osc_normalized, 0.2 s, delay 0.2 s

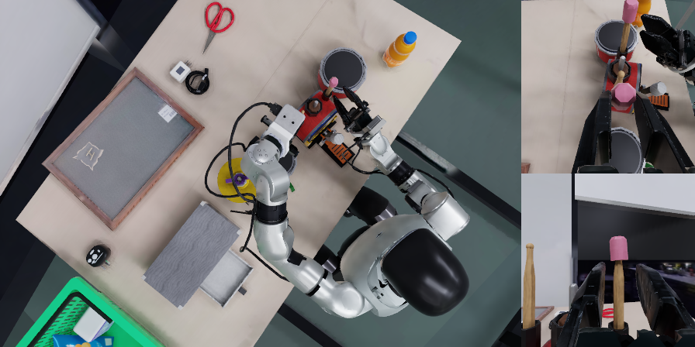R 346 -179 214, 85 4 53, 4 -100 0, 30. L 366 -42 263, 15 -76 -63, -97 -22 4, 18. Camera 257 149 1194, 7 -6 -100, -66 -75 0

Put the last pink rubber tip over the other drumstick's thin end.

[0.000, 0.000, 0.000, 0.000, 0.000, 0.000, 0.27, 0.000, -0.002, 0.001, 0.000, 0.000, 0.000, 1.00]
